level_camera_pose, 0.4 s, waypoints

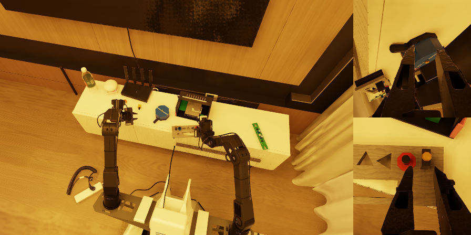R 161 1248 652, -4 70 71, 100 0 6, 19. L -244 1243 737, 48 74 46, -10 -48 87, 19. Camera 1320, 1 86 51, 100 -1 0
R540812413496570571600500506019 L439811434548574546490452587019

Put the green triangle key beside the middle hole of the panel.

R540812413496570571600500506020 L417816439549576543452483586020
